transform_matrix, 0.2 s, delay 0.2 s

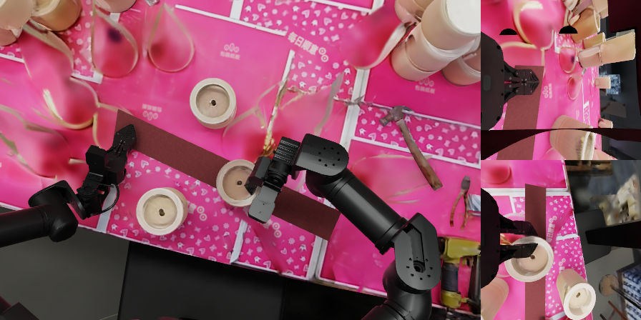R 342 -118 127, -30 9 -95, 26 96 1, 21. L 451 266 21, 79 -9 -61, -11 -99 1, 0. Camera 364 -69 1352, 4 1 -100, 17 -99 0
right matrix: -0.917 0.263 -0.301 0.342 0.247 0.965 0.090 -0.118 0.314 0.009 -0.949 0.127; gripper: 0.021
left matrix: 0.609 -0.114 0.785 0.451 -0.066 -0.993 -0.094 0.266 0.791 0.005 -0.612 0.021; gripper: 0.000

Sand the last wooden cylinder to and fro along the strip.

right matrix: -0.914 0.262 -0.310 0.333 0.257 0.965 0.059 -0.153 0.314 -0.026 -0.949 0.120; gripper: 0.000
left matrix: 0.623 -0.117 0.773 0.445 -0.072 -0.993 -0.092 0.266 0.779 0.002 -0.628 0.014
